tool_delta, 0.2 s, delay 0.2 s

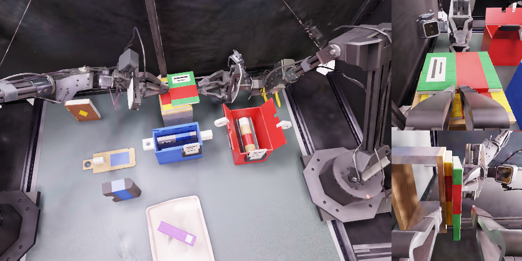R 16 625 451, -100 -5 -5, 5 -100 -1, 36. L -92 613 439, 90 40 14, 15 1 -99, 3. Camera 732, 0 90 44, 100 0 0

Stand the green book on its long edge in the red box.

R500499516500499501499 L500500500500500500499
